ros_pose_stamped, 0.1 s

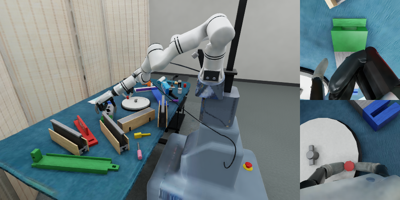R 562 -36 36, -11 51 -86, 98 -7 -16, 18, tips -2 96 119, -15 113 148, -15 87 76, -34 79 72, -51 80 66. L 553 236 47, 13 -22 -97, 86 51 0, 90, tips 6 69 143, 17 150 151, 21 87 84, 37 78 73, 54 80 67. Camera 1 906 486, 34 -85 -40, -93 -37 -1
right_pose: {position: {x: 0.5620, y: -0.0362, z: 0.0364}, orientation: {x: -0.718, y: -0.642, z: -0.134, w: 0.232}}
right_gripper: {position: 0.0176}
right_thumb: {thumb_x: -0.0017, thumb_y: 0.0964, thumb_z: 0.1187}
right_index: {index_x: -0.0146, index_y: 0.1127, index_z: 0.1481}
right_middle: {middle_x: -0.0154, middle_y: 0.0868, middle_z: 0.0764}
right_ring: {ring_x: -0.0342, ring_y: 0.0787, ring_z: 0.0725}
right_little: {little_x: -0.0514, little_y: 0.0802, little_z: 0.0662}
left_pose: {position: {x: 0.5532, y: 0.2357, z: 0.0471}, orientation: {x: 0.491, y: 0.861, z: -0.065, w: 0.113}}
left_gripper: {position: 0.0897}
left_thumb: {thumb_x: 0.0059, thumb_y: 0.0694, thumb_z: 0.1430}
left_index: {index_x: 0.0171, index_y: 0.1498, index_z: 0.1507}
left_middle: {middle_x: 0.0212, middle_y: 0.0867, middle_z: 0.0837}
left_ring: {ring_x: 0.0370, ring_y: 0.0777, ring_z: 0.0725}
left_little: {little_x: 0.0543, little_y: 0.0803, little_z: 0.0673}

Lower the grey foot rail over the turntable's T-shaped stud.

right_pose: {position: {x: 0.5620, y: -0.0360, z: 0.0364}, orientation: {x: -0.718, y: -0.642, z: -0.134, w: 0.232}}
right_gripper: {position: 0.0000}
right_thumb: {thumb_x: -0.0016, thumb_y: 0.0966, thumb_z: 0.1183}
right_index: {index_x: -0.0146, index_y: 0.1123, index_z: 0.1479}
left_pose: {position: {x: 0.5546, y: 0.2331, z: 0.0360}, orientation: {x: 0.493, y: 0.860, z: -0.065, w: 0.113}}
left_gripper: {position: 0.0877}
left_thumb: {thumb_x: 0.0059, thumb_y: 0.0691, thumb_z: 0.1431}
left_index: {index_x: 0.0171, index_y: 0.1500, index_z: 0.1506}
